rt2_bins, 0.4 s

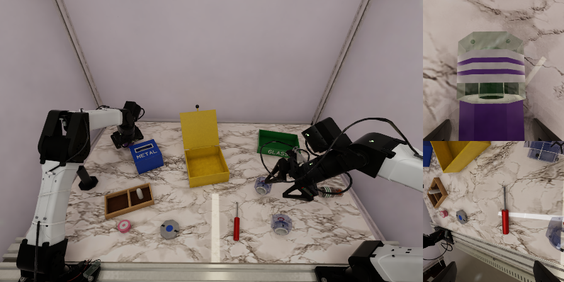R 183 -194 181, 15 60 -79, -16 -77 -61, 75. L 551 390 20, 40 33 -86, 62 -78 0, 77. Camera -163 4 643, 76 -1 -65, 0 -100 2

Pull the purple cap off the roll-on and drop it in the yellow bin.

0 139 151 153 180 113 131 54 128 128 128 128 128 127 253
